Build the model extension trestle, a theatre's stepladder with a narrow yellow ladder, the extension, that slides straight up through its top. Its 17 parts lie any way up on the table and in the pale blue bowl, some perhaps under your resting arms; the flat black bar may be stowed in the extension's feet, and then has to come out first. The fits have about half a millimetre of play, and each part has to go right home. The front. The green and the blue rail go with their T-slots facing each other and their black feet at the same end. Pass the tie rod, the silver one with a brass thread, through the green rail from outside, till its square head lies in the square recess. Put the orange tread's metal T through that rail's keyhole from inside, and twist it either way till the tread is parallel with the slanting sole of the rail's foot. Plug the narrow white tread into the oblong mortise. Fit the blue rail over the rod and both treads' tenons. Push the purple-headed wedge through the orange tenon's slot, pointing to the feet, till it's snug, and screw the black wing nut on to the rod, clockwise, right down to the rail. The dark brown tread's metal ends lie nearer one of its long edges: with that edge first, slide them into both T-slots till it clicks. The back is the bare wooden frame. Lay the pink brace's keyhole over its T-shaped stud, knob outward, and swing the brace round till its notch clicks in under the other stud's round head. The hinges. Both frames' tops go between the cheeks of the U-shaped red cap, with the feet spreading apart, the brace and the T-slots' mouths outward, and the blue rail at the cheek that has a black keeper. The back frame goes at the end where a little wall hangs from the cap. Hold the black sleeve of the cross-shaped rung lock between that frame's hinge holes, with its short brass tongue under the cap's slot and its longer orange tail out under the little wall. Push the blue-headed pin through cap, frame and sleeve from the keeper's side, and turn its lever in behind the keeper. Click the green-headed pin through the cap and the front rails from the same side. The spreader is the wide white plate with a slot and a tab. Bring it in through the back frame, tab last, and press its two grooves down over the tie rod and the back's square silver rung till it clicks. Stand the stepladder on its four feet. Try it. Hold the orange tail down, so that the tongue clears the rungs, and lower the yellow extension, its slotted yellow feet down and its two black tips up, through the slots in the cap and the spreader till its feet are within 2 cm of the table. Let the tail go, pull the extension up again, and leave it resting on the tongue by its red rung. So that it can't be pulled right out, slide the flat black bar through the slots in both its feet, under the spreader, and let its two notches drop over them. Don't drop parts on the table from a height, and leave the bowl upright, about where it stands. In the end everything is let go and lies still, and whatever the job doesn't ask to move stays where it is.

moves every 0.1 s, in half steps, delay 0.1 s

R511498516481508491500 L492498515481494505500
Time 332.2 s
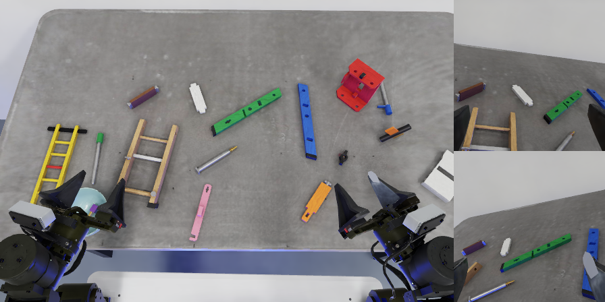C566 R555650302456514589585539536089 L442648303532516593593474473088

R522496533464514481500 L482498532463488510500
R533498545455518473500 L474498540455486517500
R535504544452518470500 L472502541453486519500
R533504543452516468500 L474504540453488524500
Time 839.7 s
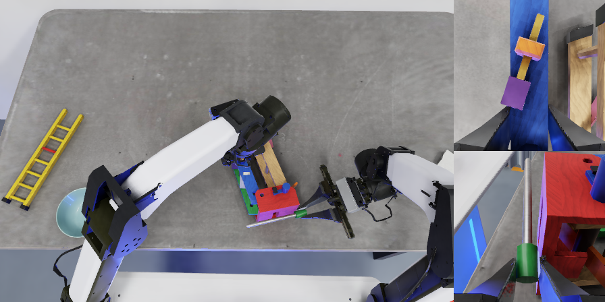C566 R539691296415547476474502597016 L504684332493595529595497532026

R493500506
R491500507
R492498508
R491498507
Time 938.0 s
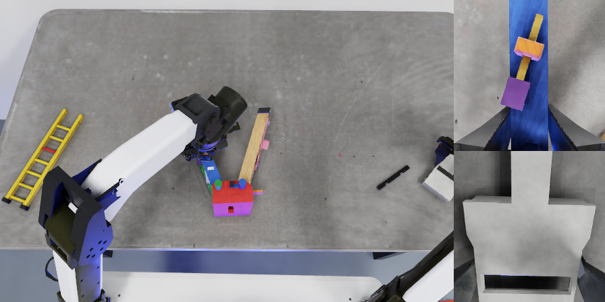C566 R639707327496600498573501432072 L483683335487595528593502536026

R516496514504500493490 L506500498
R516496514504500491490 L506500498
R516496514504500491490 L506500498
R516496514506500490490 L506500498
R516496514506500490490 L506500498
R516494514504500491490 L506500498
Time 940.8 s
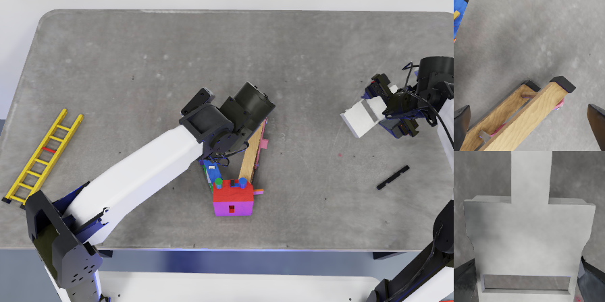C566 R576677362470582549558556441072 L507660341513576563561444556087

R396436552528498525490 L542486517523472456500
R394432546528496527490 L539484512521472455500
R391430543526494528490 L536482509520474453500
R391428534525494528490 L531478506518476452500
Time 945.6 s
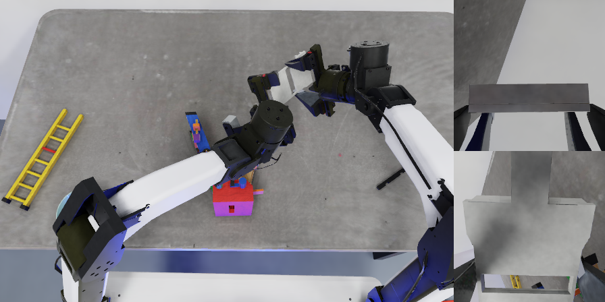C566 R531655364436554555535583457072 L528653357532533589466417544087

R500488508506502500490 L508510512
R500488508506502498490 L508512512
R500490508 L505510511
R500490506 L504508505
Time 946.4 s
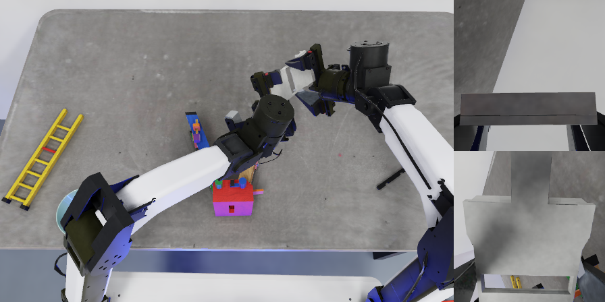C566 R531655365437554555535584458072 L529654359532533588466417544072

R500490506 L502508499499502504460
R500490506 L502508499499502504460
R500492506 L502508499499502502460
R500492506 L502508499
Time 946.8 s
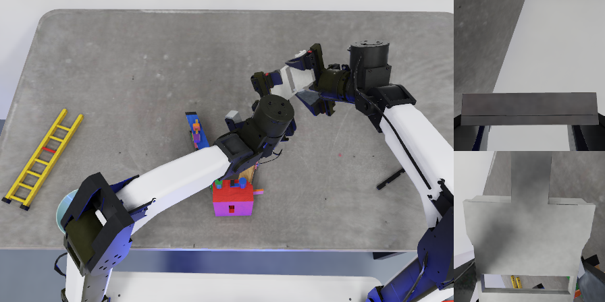C566 R531655365437554556535584458072 L529653359533533589466417544072

R500492506 L502508499
R500492506 L502508499
R500490506 L502508499
R500492506 L502508499
R499492504 L502508499
R499492504 L501508498
R499492504 L501508498
R499492504 L501508498
R499492504 L501508498
R499492504 L501508498
R499494504 L501508498
R499494502 L499508498
R499494504 L500508500
R499496504 L499508498
R499496502 L499508498
R499496502 L499508498
R499496502 L499508498
R499496502 L499508498
R499496502 L499508498
R499496502 L499508498
R501496502 L500506500
L500506500
L499506498
L498506499
R501498502502500501518 L498506499
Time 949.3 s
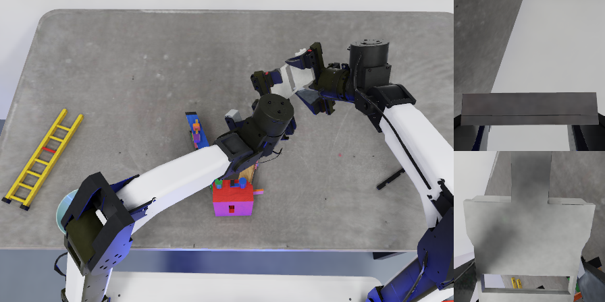C566 R531654365437554556535584458072 L529653359532533589465417543072

R501498502502500501518 L499506498
R501498502502500499515 L499506498
R503504497
R503504497
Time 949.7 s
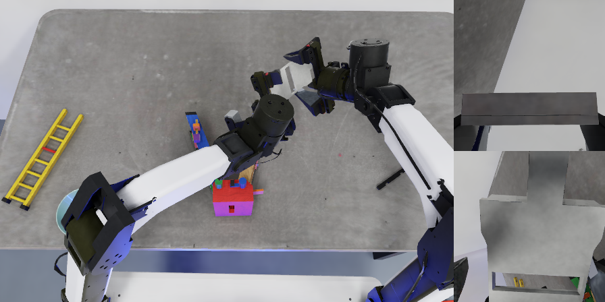C566 R531653366437552557535585461088 L529654359532534589466417544072

R503504497
R503506497
R520488482
R538472466
R551458453
R550454449498496501500 L496506501
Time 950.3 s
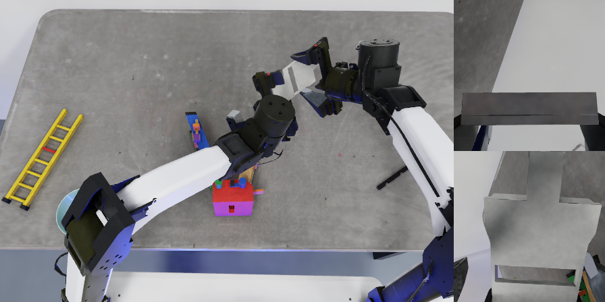C566 R536647362438551559535586463089 L529656358533536587468417546072

R552482446507482494489 L497492505
R555512450515470487489 L502476506507500494490
R545534461525462485477 L502476506512518499490
R534542472529460484482 L504478507518536505490
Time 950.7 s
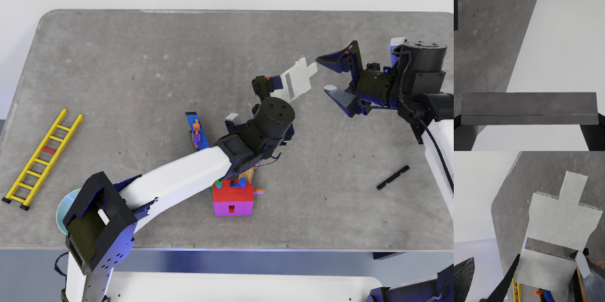C566 R546643355432546557544588481071 L529659358535538586473416548072

R525546478533460485476 L505472509523548508490
R526548480537460485484 L508464506525550508490
R525548478540462487479 L511464501525552508490
R527546476540464487486 L511466501525552508490
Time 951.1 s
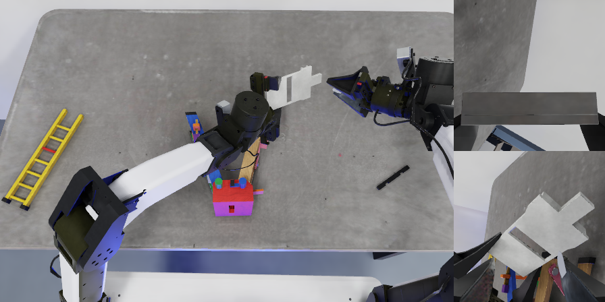C566 R553651352423538551554581520039 L528661359559536573499411545072

R525542472540466489489 L509468502525554508490
R527542470543468490495 L508468500525554510490
R526538468543470492500 L510470499525554510490
R526536468546472493500 L510472499525554510490
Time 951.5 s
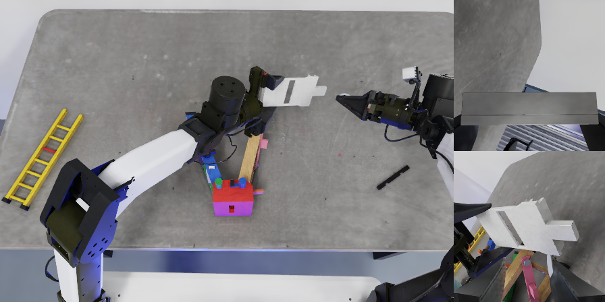C566 R559657348417530547554565554031 L528661359577536553520408534072

R524532466548474495500 L508474500524554510490
R524530466549476497500 L506476500524552512490
R519528466549478497500 L508478498524552512490
R516528467549480497500 L507482496524554512490
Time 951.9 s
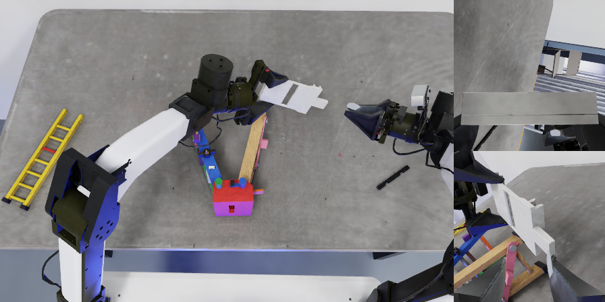C566 R564662344412518544547538579031 L529661359587540530537408516072

R494534477546482495500 L505484495524554512490
R478538487544482494500 L503486495524554512490
R461530501526486497500 L503484495516536506490
R452522507510492499500 L501486496510518499490
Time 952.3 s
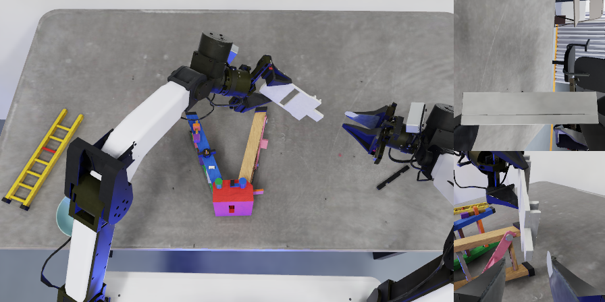C566 R560667343409512540541512590031 L529662359588546510546411499072

R468514505 L504480499507506496490
R490512501488500503500 L507474504509502493490
R501514496485502504500 L505474505509502493490
R500516494485500506500 L505474505509502493490
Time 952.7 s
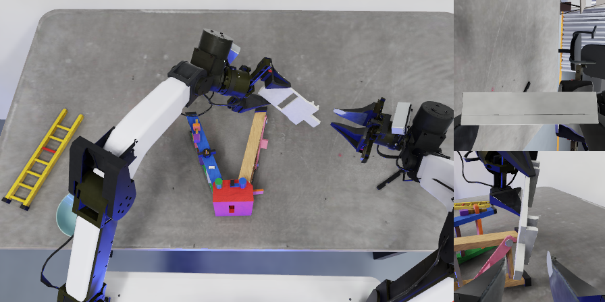C566 R556667345409511539540508591031 L528662358588546508547412499072

R500516492485500506500 L506474507509502493490
R500514492485500506500 L505474505509502493490
R499514490485500504500 L505474505509502493490
R499514490485500504500 L505474505509502493490
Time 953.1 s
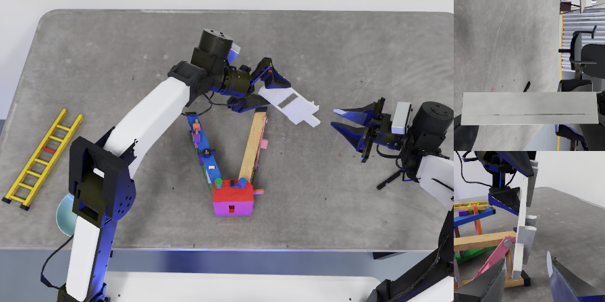C566 R556667345409511539540509591031 L528662358588546508547412498072

R500514492485500504500 L507476504509502493490
R500514494487500504500 L507476504509502493490
R500514494487500504500 L506476507509502493490
R500514492487500506500 L506476507509502493490
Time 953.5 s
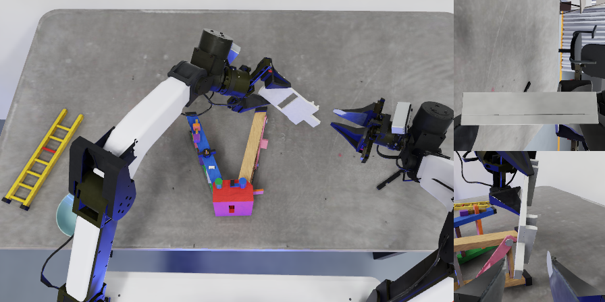C566 R556667345409511539540509591031 L528662358588546508547412498072

R500514492487500506500 L505474505506502492490
R500514492487500504500 L505474505506502492490
R500514492485500504500 L506474507507500494490
R500514492485500504500 L506476507509500493490
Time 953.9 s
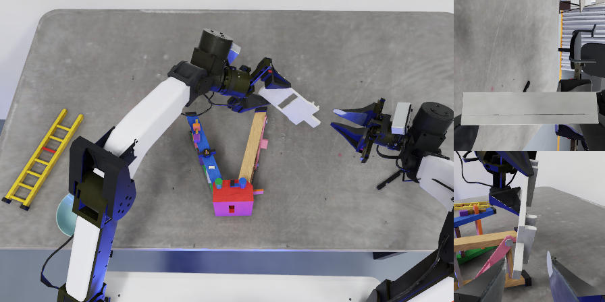C566 R556667345409511539540509591031 L528662358588546508546411498072

R500514494487500504500 L506476507509500493490
R500514494487500504500 L506476507509500493490
R500514494487500506500 L506476507507500494490
R500514494487500506500 L506476507507500494490
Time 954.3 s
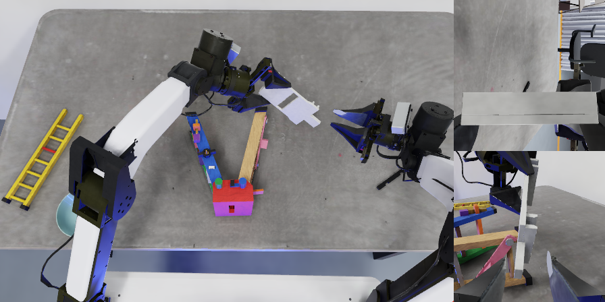C566 R556667345409511539540508591031 L529662358588546508546411498072

R500514492487500504500 L505476505507500494490
R500514492485500504500 L505476505507500494490
R500514492485500504500 L506476507507500494490
R500512494487500506500 L506476507507500494490
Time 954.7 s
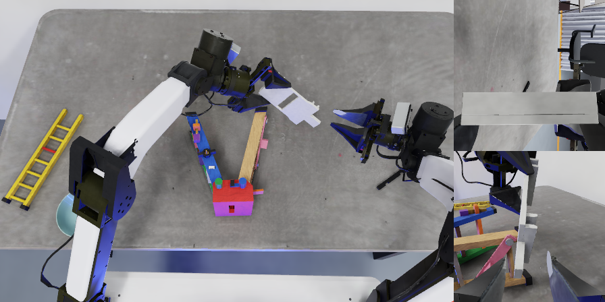C566 R556667345409511539540509591031 L529662358588546508546411498072

R500512492487500506500 L505476505507500494490
R500514492487500504500 L505476505507500494490
R500516492485500504500 L506476507507500494490
R500516492487500504500 L506476507507500494490
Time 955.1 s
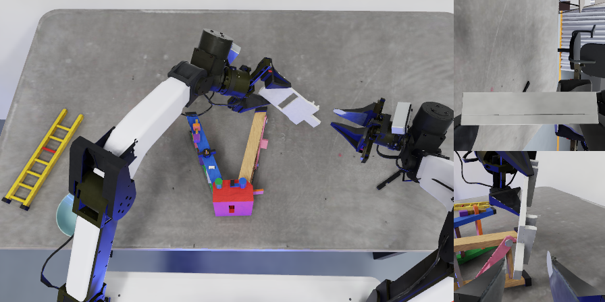C566 R556667345409511539540509591031 L529662358588546508546411498072

R500512494488500503500 L505476505507500494490
R500512494488500503500 L505476505507500494490
R494518493485500506500 L506476507509500493490
R488522495485500506500 L506476507509500493490
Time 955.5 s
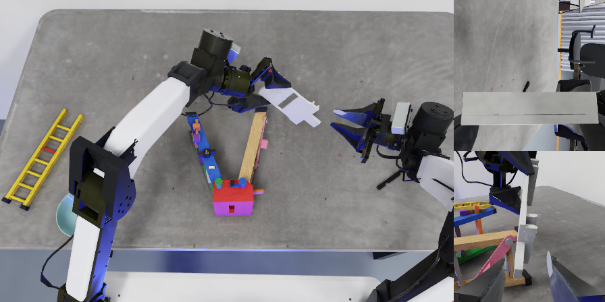C566 R556667345409511539540508591031 L529662358589546508546411498072

R484524496483500507500 L505476505507500494490
R486522496483502507500 L505474505507500494490
R488524495484502509500 L505474505507500494490
R489524497484502509500 L505476505507500494490
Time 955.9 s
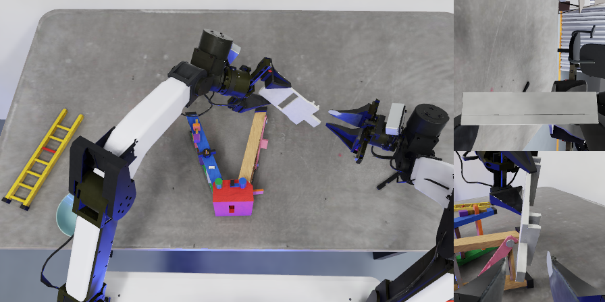C566 R553669345409509539540510591031 L529662358589546508546411498072

R491520496485502506500 L505476505507502494490
R495516495485500504500 L505474505507502494490
R498518494485500504500 L505474505509502493490
R500518494485500504500 L506476507509500493490
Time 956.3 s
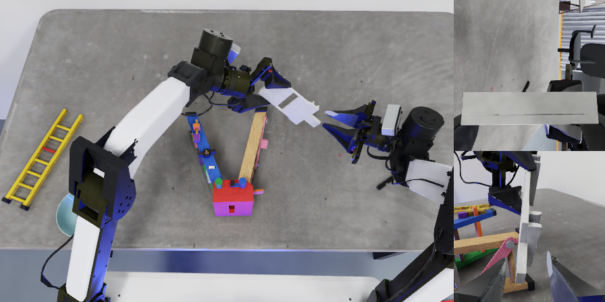C566 R552670346409509540540511591031 L529662358588546508546411498072

R498516492485500504500 L506476507509500493490
R500516492485500504500 L506476507509500493490
R500516492485500504500 L505476505507500494490
R500516494485500504500 L505476505507500494490
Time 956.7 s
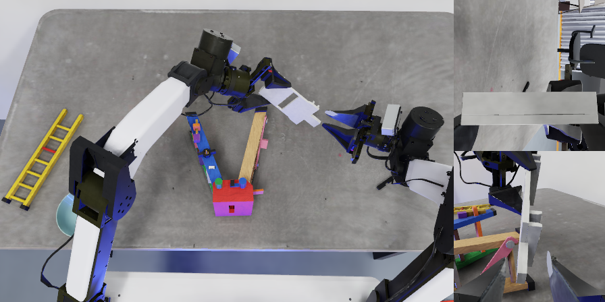C566 R552670345409509540540511591031 L529662358588546508546411498072

R500516494485500504500 L505476505507500494490
R500516494485500504500 L505476505507502494490
R500516492485500504500 L505476505507502494490
R500516492485500504500 L505476505509502493490
R500514494488500503500 L506474507509502493490
R501512496490500503500 L506474507509500493490
R501512496490500503500 L505476505509500493490
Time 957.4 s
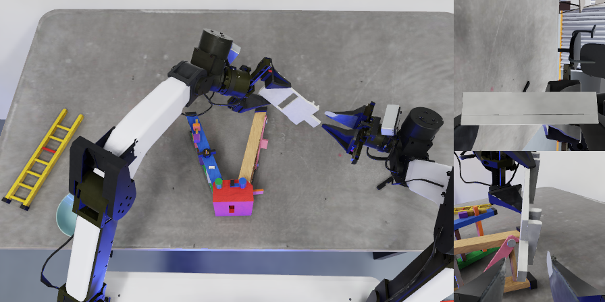C566 R552670345409509539540513591031 L529662358588546508546411498072

R500512494490500503500 L506476507509500493490
R500510494490500503500 L505474505509500493490
R501510496490500503500 L506472507509500493490
R501510496490500503500 L506472507509500493490
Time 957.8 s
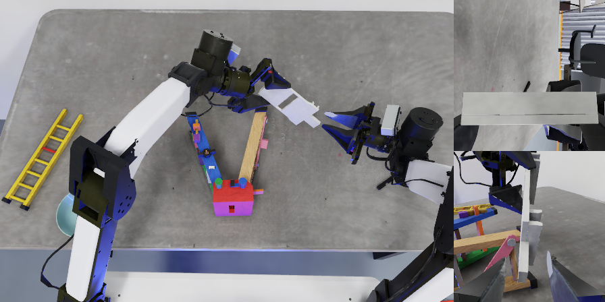C566 R552670345409509539540513591031 L529663358588546508546411498072

R501510496490500503500 L505472505509500493490
R501510496490500503500 L505472505509500493490
R501510496490500503500 L506472507509500493490
R501508496492500502500 L506470507507500494490
R499506496 L506470507509500493490
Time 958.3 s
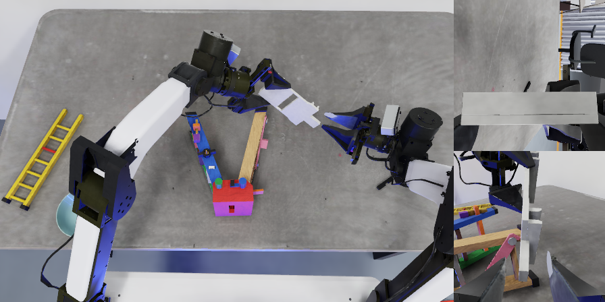C566 R552671345409510539540516590031 L529663358588546508546411498072

L505472505509500493490
L505472505509500493490
L506472507509500493490
L506472507509500493490
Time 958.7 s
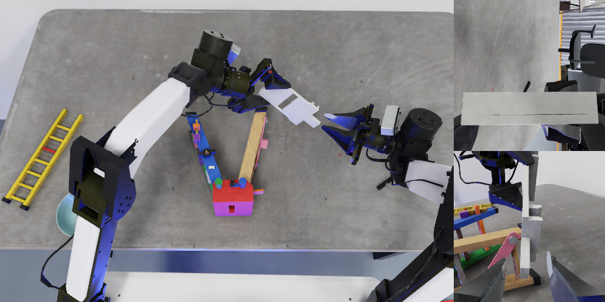C566 R552671345409510539540517590031 L529663358588546508546411498072

L505472505509500493490
L506472507509500493490
R490508503 L506472507509500493490
R483512505497498503500 L505470505509500493490
R479514506 L505472505507500494490
R483510507 L506472507507500494490
R489504505501502502500 L505472505509502493490
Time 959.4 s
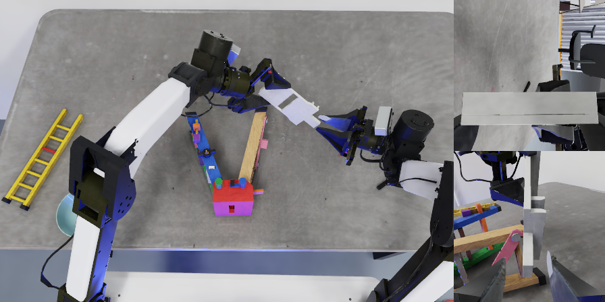C566 R549674345408509538539520590031 L529663358588546508546411498072

R490502507 L506470507509502493490
R488500508 L506472507509500493490
R486498508 L505472505509500493490
R486498510 L506474507509500493490
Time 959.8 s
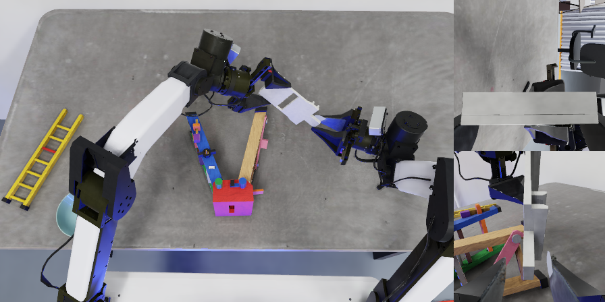C566 R546675346408509538539521590031 L529663358588546508546411498072

R492498508 L505474505507500494490
R498498507 L505472505509500493490
R501498504 L505474505509500493490
R501498504502500499470 L506472507509500493490
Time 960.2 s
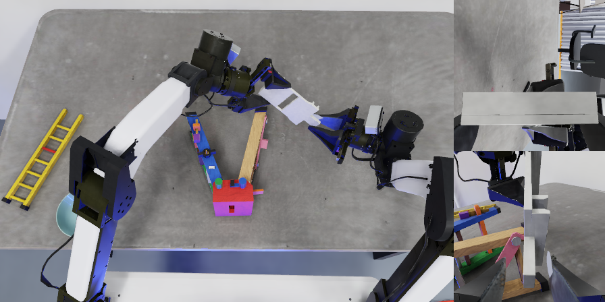C566 R546675346408509538539521590031 L529663358588546508546411498072

R501498504502500499470 L506470507509500493490
R501498502502500499483 L506470507509500493490
R501498502502500499494 L506470507509502493490
R501498502502500499494 L506470507509502493490
